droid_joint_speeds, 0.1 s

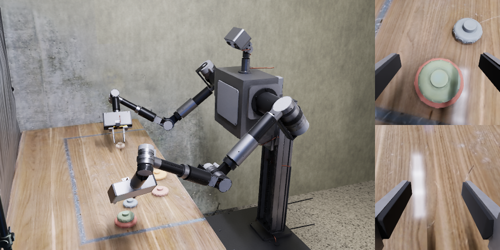R joints 140 -82 -70 -69 41 121 -80, 644 -294 76, 9 71 -70, 99 -12 0, 44. L joints -140 -85 83 -69 -46 110 68, 739 356 106, 13 -69 -71, -98 -18 0, 70. Torso joints 515. Base. Head 0 46. Camera 936 1593 849, -32 -88 -34, -94 34 0

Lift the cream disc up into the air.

[-0.23, 0.34, 0.43, -0.05, -0.03, 0.17, -0.35, 0.49, 0.00, 0.00, 0.00, 0.00, 0.00, 0.00, 0.00, 0.16, 0.000, 0.000, 0.000, -0.03, 0.00, 0.00]
